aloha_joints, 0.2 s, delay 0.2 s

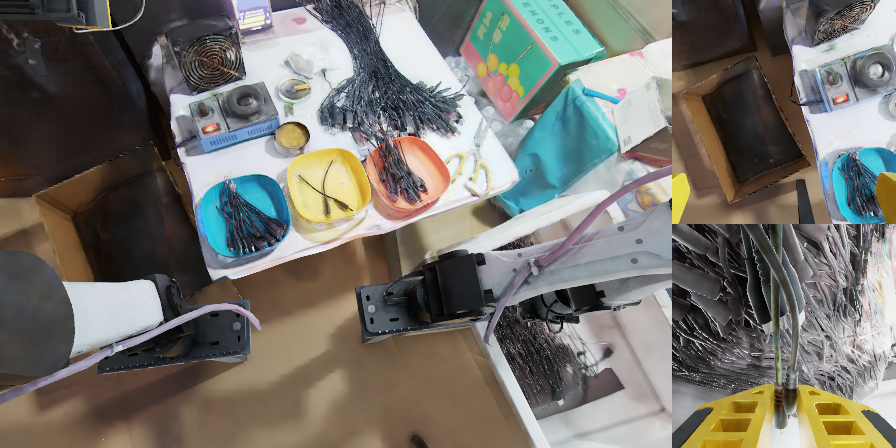R joints -94 129 36 16 1 -79, -20 -477 -149, -2 -23 -97, -26 -94 23, 10. L joints 13 76 97 -83 5 13, 272 236 316, 48 2 -88, -1 -100 -3, 94. Camera -79 9 567, 38 -13 -92, -14 -99 8
[0.221, 1.324, 1.697, -1.452, 0.093, 0.220, 1.00, -1.640, 2.244, 0.622, 0.276, 0.017, -1.379, 0.11]

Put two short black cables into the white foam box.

[0.221, 1.324, 1.697, -1.452, 0.093, 0.220, 1.00, -1.673, 2.323, 0.677, 0.323, -0.012, -1.414, 0.00]
